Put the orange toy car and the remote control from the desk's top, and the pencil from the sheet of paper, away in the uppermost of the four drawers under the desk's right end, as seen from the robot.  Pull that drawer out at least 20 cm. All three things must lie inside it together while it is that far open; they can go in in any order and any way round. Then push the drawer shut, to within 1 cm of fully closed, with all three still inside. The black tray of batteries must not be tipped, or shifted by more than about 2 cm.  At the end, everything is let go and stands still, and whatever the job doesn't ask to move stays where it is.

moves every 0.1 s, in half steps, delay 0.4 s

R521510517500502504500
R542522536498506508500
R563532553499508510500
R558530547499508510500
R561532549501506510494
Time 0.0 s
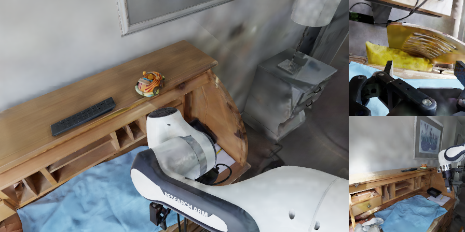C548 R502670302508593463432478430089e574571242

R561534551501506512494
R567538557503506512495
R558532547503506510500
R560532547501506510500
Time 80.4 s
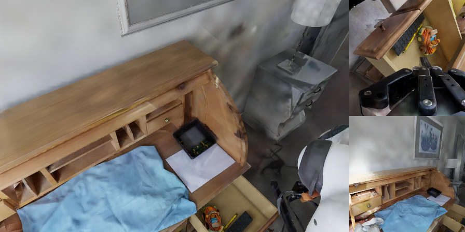C548 R620727339433572482426433505000e594598299

R510592499528486531500
R502590502527486529500
R496594502527488527500
R494598502527488527500
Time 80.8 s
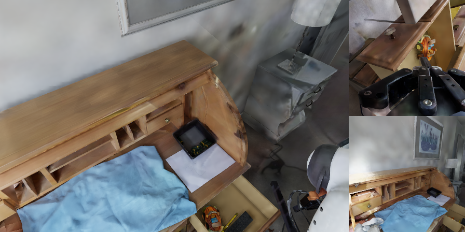C548 R627738331423561482439421492000e607611304

R492596502527490527500
R482596501523492521500
R474596499521496517500
R474576505517498511500
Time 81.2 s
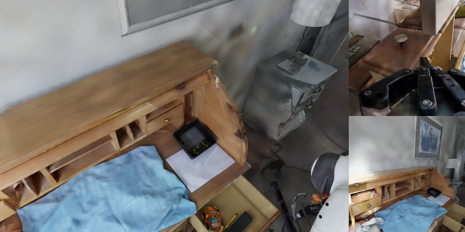C548 R626751327417552481452415480000e615624306

R467566516512502505500e499550514
R463560526510502501500
R464544538510504497500
R466532548508502496500
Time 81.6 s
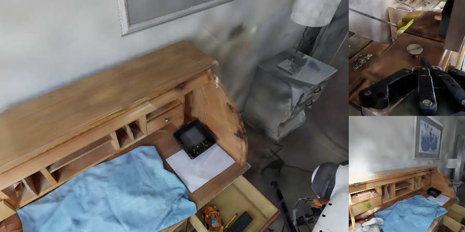C548 R622762323413545481461412473000e619634306

R459520566508502494500
R450514583506502494500
R458514574506502494500
R452512581504504494500
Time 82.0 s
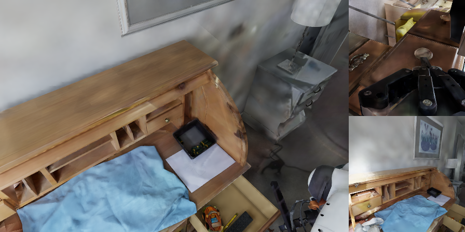C548 R617766326412543482463412471000e618638308

R441512593504506494500
R437510599504508494500
R431510608506508494500
R427508610506508494500
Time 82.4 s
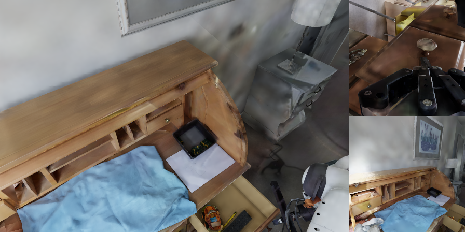C548 R612766332412544480463412470000e615638310

R431508606504508496500
R431508608504508496500
R429506608504508496500
R433508604504508496500
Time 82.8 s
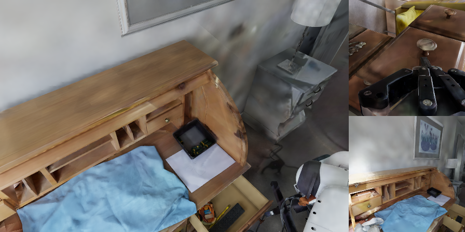C548 R604766343413544480463412470000e612639313

R431510606504508496500
R429512608504508498500
R435514601504508498500
R439514595504510498500
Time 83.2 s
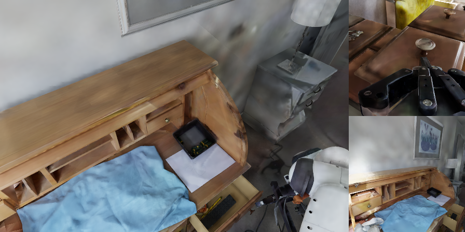C548 R597765353413545480462413470000e608639315

R444516587504510498500
R459516568504510498500
R463516564504508498500
R465516560504508498500
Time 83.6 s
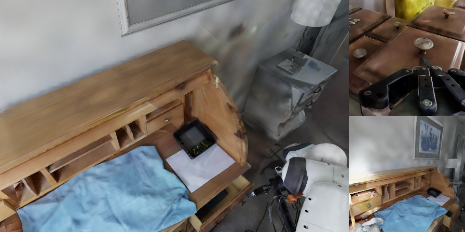C548 R588765364413545480462413470000e605641317

R467516560504508498500
R471516554504508498500
R471516552504508498500
R470514550504508498500
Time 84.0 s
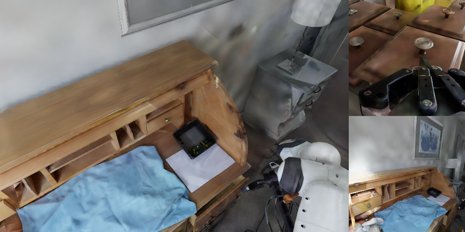C548 R585765368413545480462413470000e603642318

R470514550504508498500
R468514550504508498500
R469514552504510498500
R470514550504510498500
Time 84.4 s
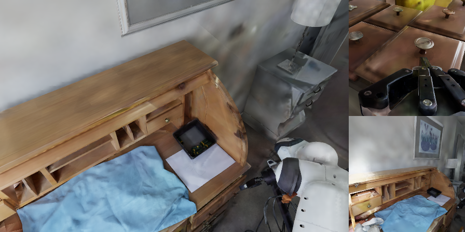C548 R583765371413545479462413470000e602644319

R474514545504510498500
R478514541506508498500
R480514537506508498500
R480514535504508498500
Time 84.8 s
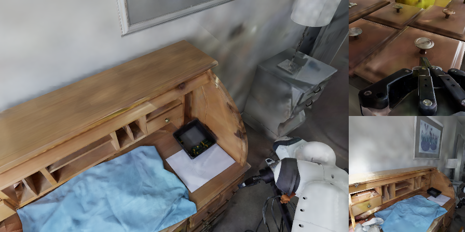C548 R582765373413545480462413470000e602644319

R482514531504508498500
R487512523
R491508514
R491504514
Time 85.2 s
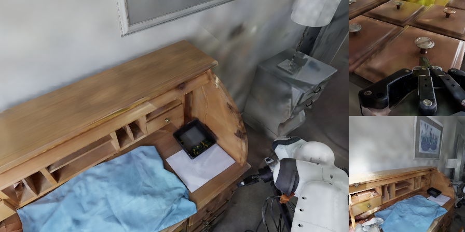C548 R580765375413545481461413470000e601645319

R491502514
R491500514
R491500514
R491500514
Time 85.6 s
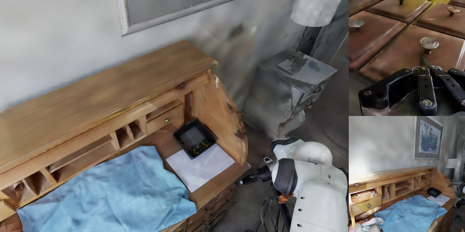C548 R580767376413546483460413470000e601645320

R491500514
R491500514
R491500514
R491500514
R516494497
R539486482
R543486478
R562472463502500502540
R572460450502498502540
R575450444500496504537
R557452445500494504527
R549452443500494504540
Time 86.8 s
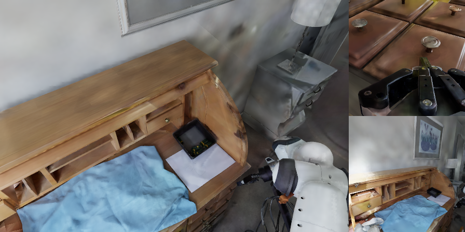C548 R583767377413547485458414470003e602645319

R541454440498492504540
R539456436498490504540
R537456436498490504536
R533458438498490504526
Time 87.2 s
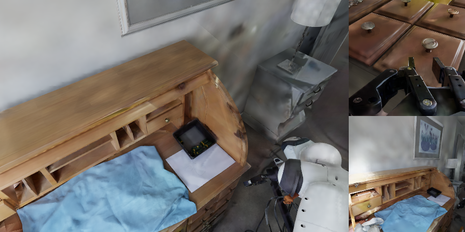C548 R592764375413548488457415470047e605644318

R529460440498490504517
R527462441498490504507
R525462441496492504500
R525462441496492504500
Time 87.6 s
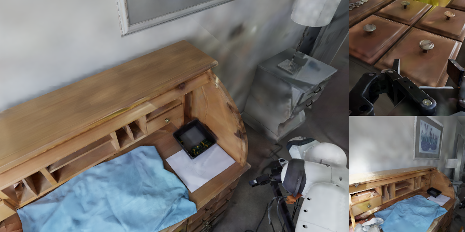C548 R596762374413548488457415470082e606642317

R523464443498492504500
R519466445498492504500
R515468447498490504500
R511470447498490504500
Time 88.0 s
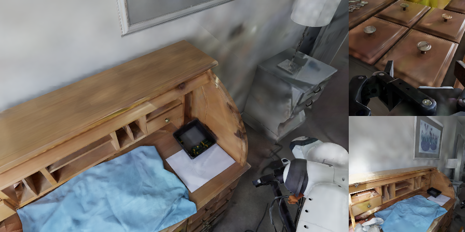C548 R598760372413548488458414470088e607641316

R511472447498490504500
R511472449496490504500
R510476457498494502500
R507482472
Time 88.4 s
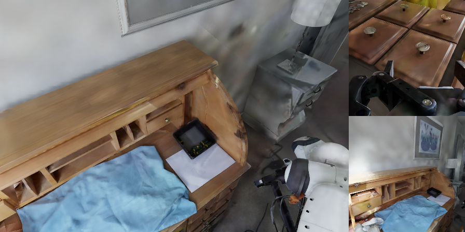C548 R599759372413548488458415470088e607640316

R501490484
R496496492
R496502498
R496506502
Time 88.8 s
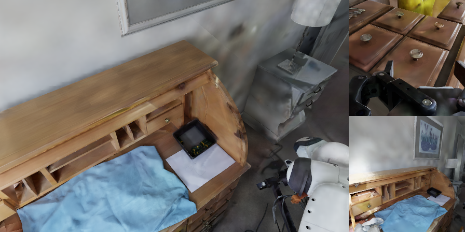C548 R601756366413546484460414469088e608638315

R498506504
R498506506
R498506506
R500506506
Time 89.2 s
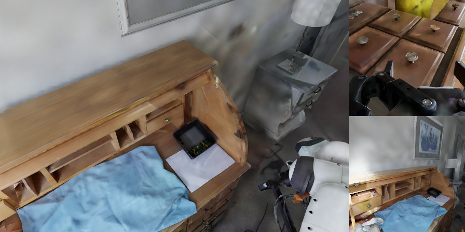C548 R600755365413546484460414469088e608636314

R500506506
R502506506
R502506506
R504506506
R504506506
R504506504
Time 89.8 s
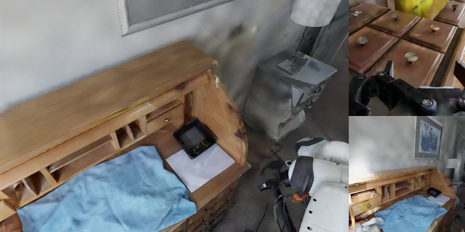C548 R600755365413546484460414469088e608636315

R502506502
R502506502
R500506500
R500504500
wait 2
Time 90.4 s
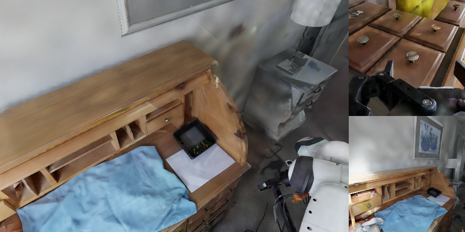C548 R600755365413547484460414469088e608636315

hold
hold
hold
hold
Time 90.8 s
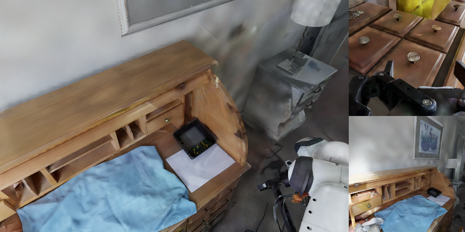C548 R600756365413547484460414469088e608637315

hold
hold
hold
hold
